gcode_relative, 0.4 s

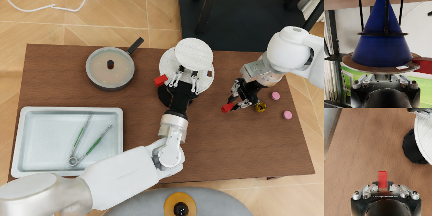R 487 -196 319, -5 10 -99, 95 30 -1, 20. L 596 -49 423, 93 -33 15, 34 94 0, 27. Camera 158 198 1068, 39 -20 -90, -10 -98 18

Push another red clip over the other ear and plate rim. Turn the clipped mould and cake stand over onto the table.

T1 G91 G1 X39.1 Y-50.6 Z56.0 A-0.4 B0.0 C1.8 S7.8
T2 G91 G1 X0.0 Y0.0 Z0.0 A0.0 B0.0 C0.0 S11.6
